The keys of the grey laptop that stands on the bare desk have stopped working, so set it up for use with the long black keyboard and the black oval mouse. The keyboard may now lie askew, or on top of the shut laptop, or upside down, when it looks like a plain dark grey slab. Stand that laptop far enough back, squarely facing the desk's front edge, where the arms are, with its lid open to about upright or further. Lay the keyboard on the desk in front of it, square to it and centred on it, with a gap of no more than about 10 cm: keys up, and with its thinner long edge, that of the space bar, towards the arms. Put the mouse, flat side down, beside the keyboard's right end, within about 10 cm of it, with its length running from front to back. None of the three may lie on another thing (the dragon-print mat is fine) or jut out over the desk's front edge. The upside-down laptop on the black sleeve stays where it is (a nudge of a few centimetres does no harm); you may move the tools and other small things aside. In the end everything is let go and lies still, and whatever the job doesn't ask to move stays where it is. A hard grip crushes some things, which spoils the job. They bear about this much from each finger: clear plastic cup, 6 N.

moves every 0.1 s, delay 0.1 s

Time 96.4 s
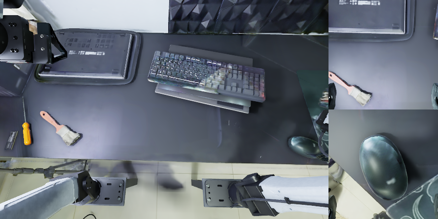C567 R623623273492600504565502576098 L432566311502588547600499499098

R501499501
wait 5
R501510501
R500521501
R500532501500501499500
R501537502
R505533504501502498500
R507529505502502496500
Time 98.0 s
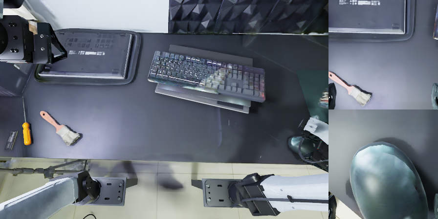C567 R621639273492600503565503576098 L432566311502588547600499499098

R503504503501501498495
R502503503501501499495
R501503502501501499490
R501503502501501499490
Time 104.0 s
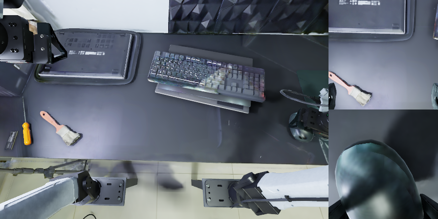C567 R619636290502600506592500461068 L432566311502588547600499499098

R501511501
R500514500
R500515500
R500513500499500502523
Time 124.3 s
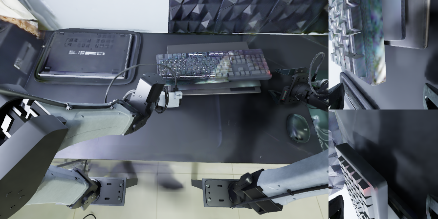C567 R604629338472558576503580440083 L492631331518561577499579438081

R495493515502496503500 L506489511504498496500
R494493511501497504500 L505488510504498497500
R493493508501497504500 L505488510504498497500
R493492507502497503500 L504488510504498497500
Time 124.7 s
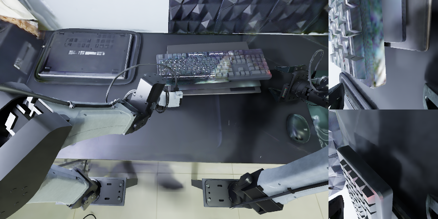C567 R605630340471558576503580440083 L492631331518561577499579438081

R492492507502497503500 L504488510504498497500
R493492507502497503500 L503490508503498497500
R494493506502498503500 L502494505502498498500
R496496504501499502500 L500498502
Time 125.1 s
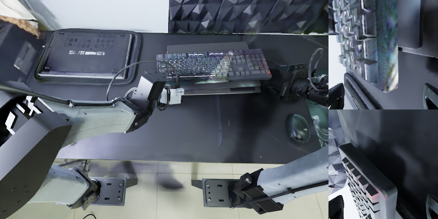C567 R603628341469557576504581441083 L493629334519558580502581441081

R497499501
hold
hold
hold
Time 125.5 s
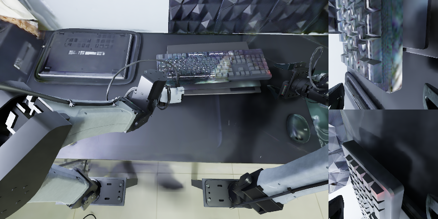C567 R603628342468556576503581441083 L493628334518557580503581441081

hold
R498503506 L502503505
R495505511 L504505511
R494507517 L505506516
R495505521 L505503519
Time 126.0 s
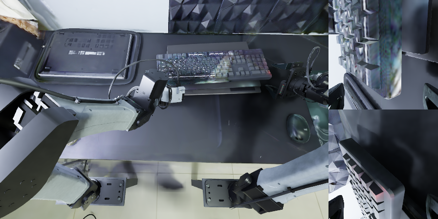C567 R599629344465556575501580440083 L494630336518558579503580441081

R500502522502502497500 L505501519
R502501521502502496500 L502500519
R504500518501503496500 L501500516
R505500515501503496500 L501501512
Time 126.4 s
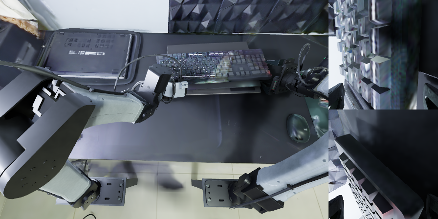C567 R597631349464556575502581441083 L496631342517557580504581441081

R506496510501503496494 L500497507
R508492506501503496494 L499493503
R509487504501503496491 L498489501499502501490
R508483502501503496494 L497484500499502501490
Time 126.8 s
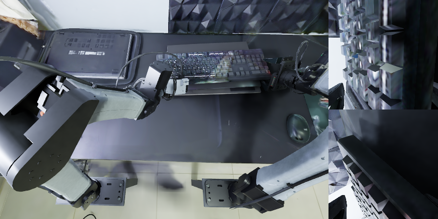C567 R596630351464556575501581441074 L497630343517557580504581441076

R507477502500503497488 L497477500500502501486
R507469503502502496490 L497470501501502500491
R507461506503502496484 L497466504501502500484
R507455508505501495488 L497461507502501499488
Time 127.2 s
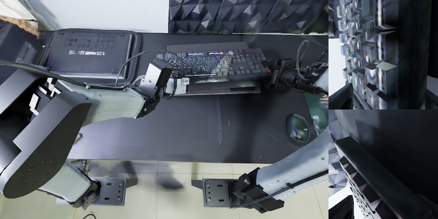C567 R596629351464558573499578437057 L497628342518560578502579439058

R506453510505501495484 L497459510503501499484
R506454512505501494490 L496459511503501499489
R505458512505501494485 L496463512503501499484
R504461512505501495489 L495466512503501500489
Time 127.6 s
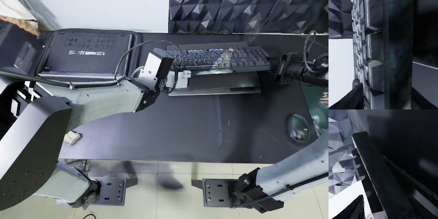C567 R597621353464558573500578438037 L497621345518560578503579439037

R505468509505502495463 L495472509503501500464
R505474506504502495468 L495478505503501500468
R504485499500503497474 L496489498500502501474
R506491497499504498475 L496495496499502501475
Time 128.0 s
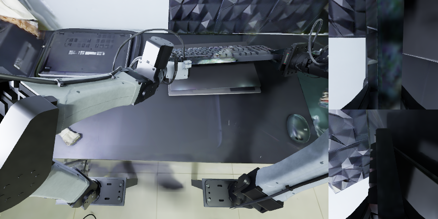C567 R597616356464555575503581442026 L497615348517557581504581442026

R506491497499504498475 L497495495499502501475
R506491496499504498475 L497495495499502501475
R506491497499504498490 L497495495
R505492498500504498490 L497496496
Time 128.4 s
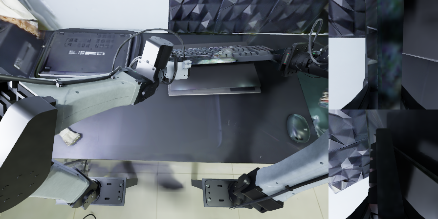C567 R596615356464556574503580441026 L497615348518557580504581441026

R505493500501503498490 L498497498
R505493502502502499490 L500498499
R506494503503502499490 L501498500
R506494504503502499490
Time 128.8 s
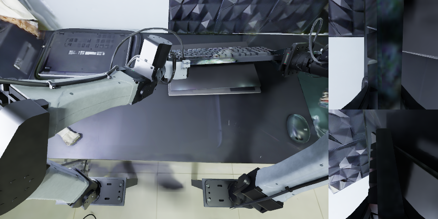C567 R596615355464558574503580439025 L496614347518558579504580440025

R506494504503502499490
R506494504503502499490
R505494504503502499490
R505494504503502499490
R505494504502502499490
R505494504502502499490
R505495503
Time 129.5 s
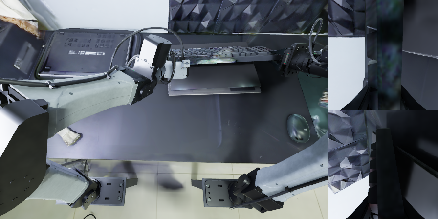C567 R596614355464557574503580440025 L496614348518558580504581441025

R505496503
R505497502 L499502499
R504498502 L498502498
R504498501 L498503498
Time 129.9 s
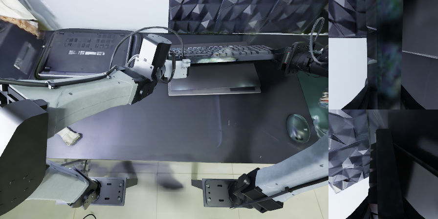C567 R596614355465556575503581441025 L496613348519557580504581442025

R504499501 L498504498
R504498501 L498504499
R504499501 L498504499
R504499501 L498504499
R503499501 L499503498
R503499501 L499503499
R503499501 L499504498
R503499501 L499503499
R503499501 L499503499
R502489499 L499494497
R501480498 L498485495498500501490
R500472493499500499490 L498478492
R501467490 L497474490
R502473481500500499490 L498479483
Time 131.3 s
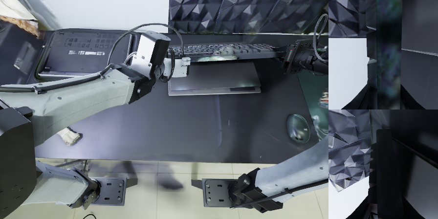C567 R595607355465556575503581441025 L496607346520556580504581442025

R502483472500500499490 L498487476498498502490
R502496461 L498497467497498502490
R500507453 L496506460497498503490
R497515449498498502490 L493511457496498503490
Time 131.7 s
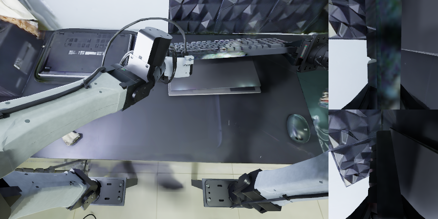C567 R597599346469555577503582443026 L497601338522554581505583444025

R495516449498497502490 L491511458496497504490
R495513465499496502490 L490509473497497504490
R494510466499496502490 L489509473497496504490
R493510463500495502490 L489509470497496505490
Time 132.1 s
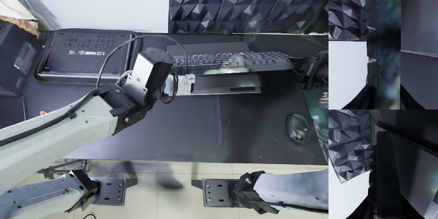C567 R597600333470557577503581441026 L498602327523555580505582443025

R492512468500495503490 L488509475498496505490
R492512464500495503490 L487508473498496505490
R491511462501495503490 L487509470498495506490
R490512469501495503490 L486508477498495506490
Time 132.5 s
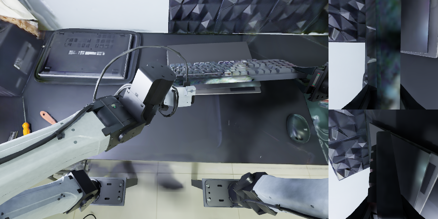C567 R598601323471557577502580441026 L498602317525555579504581442025

R489511466501494503490 L485507474499494506490
R488509464502494503490 L484508471499494506490
R488512458503493503490 L484509466500493505490
R488513456503493502490 L483509466500493505490
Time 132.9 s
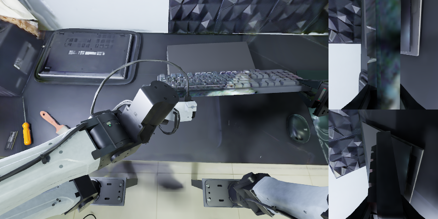C567 R598601311473558577501580440026 L499603307527556578503581441025

R489516461504493502490 L484512469501492505490
R489519464505493501490 L484513472502491504490
R489521470505492501490 L483515476503491504490
R488520476506492501490 L482514482504490504490
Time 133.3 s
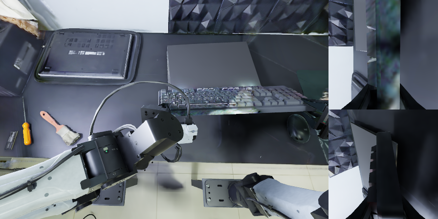C567 R599606298475561575501578437026 L500607294529558576503579439025

R488516484507491501490 L482510489505490504490
R489515490508492502490 L482508494505490505490
R489513494508493503490 L483506497506491506490
R489512497509493504490 L483504500506492507490
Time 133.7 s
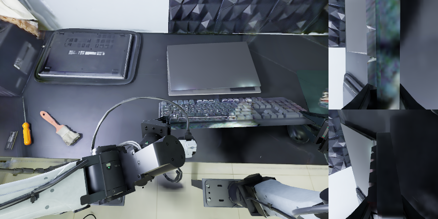C567 R599610291476563574502577436026 L500612288530559575503578438025

R489510499509494504490 L483503501506492507490
R489509501510494505490 L483502502507492507490
R489508502510494505490 L483503502507493508490
R490507502510495505490 L484503502507493508490
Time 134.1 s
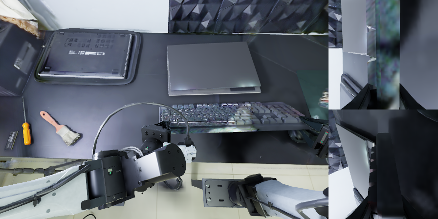C567 R600612289476563573501576435026 L500613285531559574503578437025

R490506503510495505490 L484503503507493508490
R489504504510495505490 L484502505507493508490
R489503506511495506490 L483501507507493508490
R489502508511495506490 L483500508507492508490
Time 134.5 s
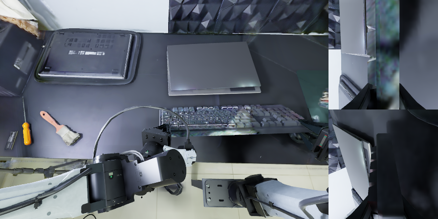C567 R600613287476564573501575434025 L500614284532559574502577437025

R488501508511495506490 L483500509507492508490
R488500509511495506490 L482500509507492508490
R488500509511495505490 L482499509507492508490
R488500509511495505490 L483499509507492508490
R488500509511495506490 L482499509507492508490
R488500509511495506490 L483499509507492508490
R488500509511495505490 L482499509507492508490
R488500509511495506490 L482499509507492508490
R488500509511495506490 L482499509507492508490
R488500509511495506490 L482499509507492508490
R489504510511495504490 L483502510508492507490
R490509511512495503490 L484505511508492506490
R489512512512495504490 L483509511508492506490
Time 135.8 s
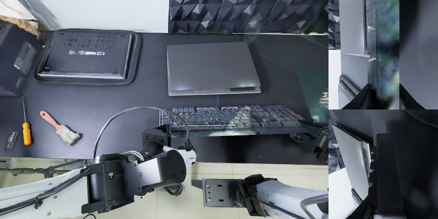C567 R600615287476564573501575434025 L500615284532559574502577437025

R489513513512495504490 L483510512508492506490
R490512514512495504490 L484510512508492506490
R489511514512495504490 L484510512507492507490
R489508513512495504490 L484508512507492507490
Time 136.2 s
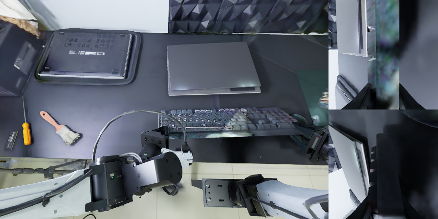C567 R599619287476564573501575434025 L499619283532559574502578437025

R488506513511495505490 L484507511507492508490
R488502512511494505514 L484504512507491508514
R488499512512494504505 L483501512507491508506
R488503510512494504511 L483503510507491507511
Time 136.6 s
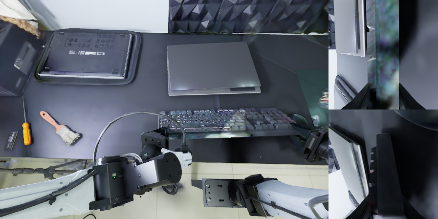C567 R602621288481565574503576435034 L497621284528559576498579439034

R475507505511490508500 L493502506505492500500
R468511503510489511512 L500504502504493496512
R463515501510488512509 L504506500503493494509
R460516501510487512513 L507508499503493492513
